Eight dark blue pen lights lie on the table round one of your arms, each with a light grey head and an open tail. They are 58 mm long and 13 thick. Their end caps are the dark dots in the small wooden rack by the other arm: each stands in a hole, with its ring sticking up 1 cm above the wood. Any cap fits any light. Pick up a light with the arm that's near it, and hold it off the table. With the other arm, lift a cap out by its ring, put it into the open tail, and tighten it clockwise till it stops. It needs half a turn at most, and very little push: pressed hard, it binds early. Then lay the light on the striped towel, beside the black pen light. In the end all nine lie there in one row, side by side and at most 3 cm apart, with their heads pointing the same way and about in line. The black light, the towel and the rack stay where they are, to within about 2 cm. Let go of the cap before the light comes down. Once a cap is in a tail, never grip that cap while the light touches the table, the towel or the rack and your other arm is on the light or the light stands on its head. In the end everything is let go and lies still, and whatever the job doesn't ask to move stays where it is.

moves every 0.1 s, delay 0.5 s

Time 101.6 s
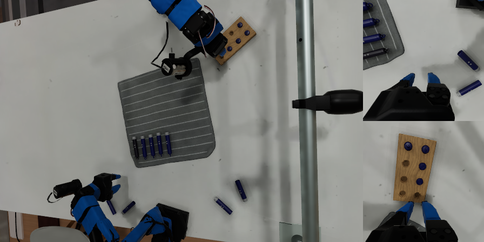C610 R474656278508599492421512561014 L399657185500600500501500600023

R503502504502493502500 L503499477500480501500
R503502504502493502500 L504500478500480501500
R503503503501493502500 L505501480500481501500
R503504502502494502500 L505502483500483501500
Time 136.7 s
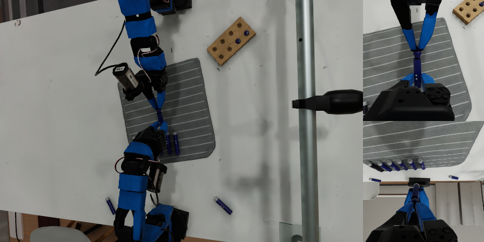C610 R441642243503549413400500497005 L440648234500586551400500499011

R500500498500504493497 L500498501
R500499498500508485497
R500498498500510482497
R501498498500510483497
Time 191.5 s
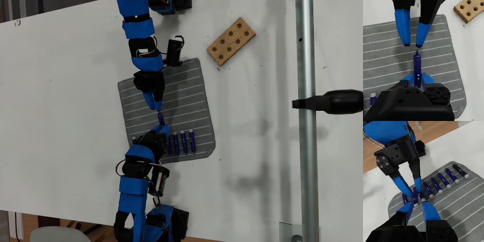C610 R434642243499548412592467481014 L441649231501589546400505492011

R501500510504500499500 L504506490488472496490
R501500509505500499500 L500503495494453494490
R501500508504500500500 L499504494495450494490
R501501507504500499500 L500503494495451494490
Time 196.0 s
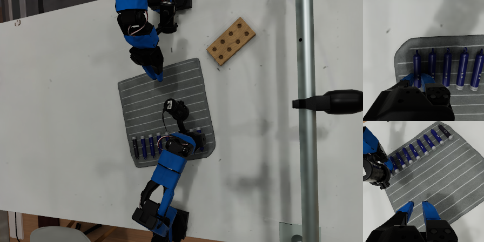C610 R434643261500576435592475471014 L456667223501600502598499519012

L491486478510500496500
L495493485506500498500
L497494490505500498500
L498494494505500498500
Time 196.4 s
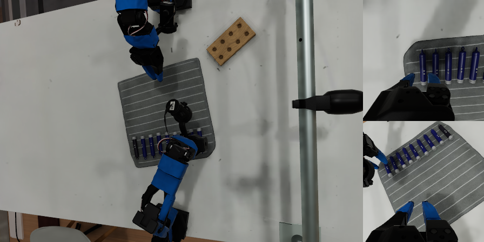C610 R434643261500576435592475471014 L458658222502600504599498515023

L498495494504500499500
L498495495504500499500
L498495496504500498500
L498495495504500499500
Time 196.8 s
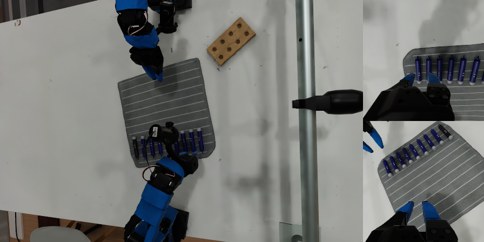C610 R434643261500576435592475471014 L456652214506598517599491514023

L499496496503500499500
L500498499
L500498501
L500498501
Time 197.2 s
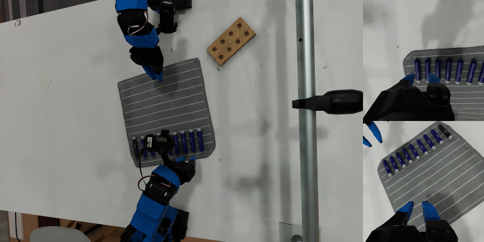C610 R434643261500576435592475471014 L455650212508597522598489513023

L500498501
L500498501
hold
hold
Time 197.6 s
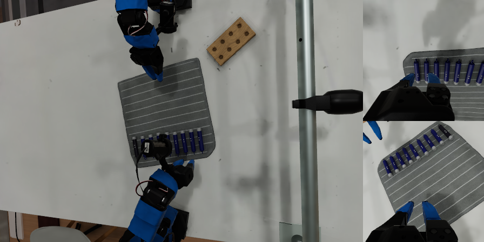C610 R434643261500576435592475471014 L454650210509597523598488513023

hold
hold
hold
hold
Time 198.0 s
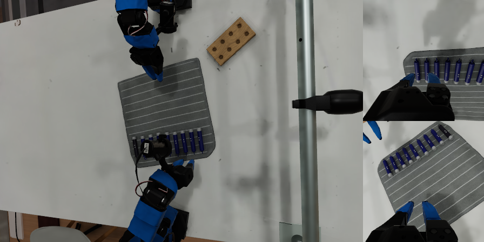C610 R434643261500576435592475471014 L454649210509597524598488513023

hold
hold
hold
hold
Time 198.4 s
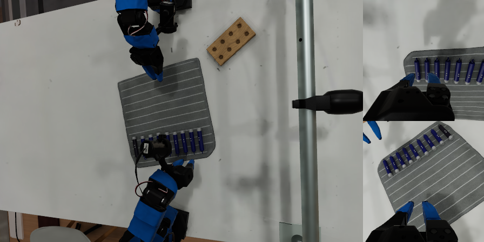C610 R434643261500576435592475471014 L454649210509597525598487513023

hold
hold
hold
hold
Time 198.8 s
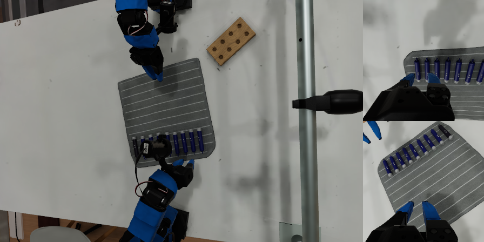C610 R434643261500576435592475471014 L454649210509596525598487513023

done
